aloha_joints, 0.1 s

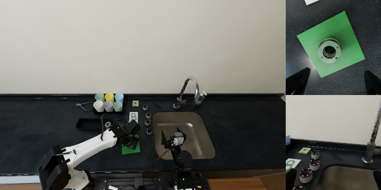R joints 1 3 1 2 -7 -3, 245 -223 189, 99 15 0, 15 -99 5, 96. L joints -49 88 64 -53 -5 -25, 213 22 106, 19 -12 -97, -41 -91 3, 74. Camera -42 -38 849, 66 -3 -75, -2 -100 2
[-0.861, 1.529, 1.110, -0.925, -0.080, -0.436, 0.77, 0.025, 0.051, 0.022, 0.039, -0.131, -0.055, 1.00]

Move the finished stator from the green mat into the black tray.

[-0.871, 1.602, 1.164, -0.939, -0.058, -0.441, 0.77, 0.025, 0.051, 0.022, 0.039, -0.131, -0.055, 1.00]
